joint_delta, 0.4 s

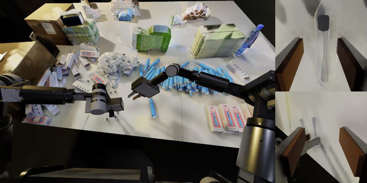R joints 16 65 -11 -86 137 53 45, 525 -107 104, -9 70 -70, 1 -71 -71, 35. L joints -43 107 22 -83 -140 68 94, 447 7 31, 0 0 -100, -10 99 0, 33. Torso joints 320. Base. Head 0 46. Camera 208 -176 686, 52 5 -85, 2 -100 -5

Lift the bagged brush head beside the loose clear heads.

R500500500500500500500499 L516493501480525488483493
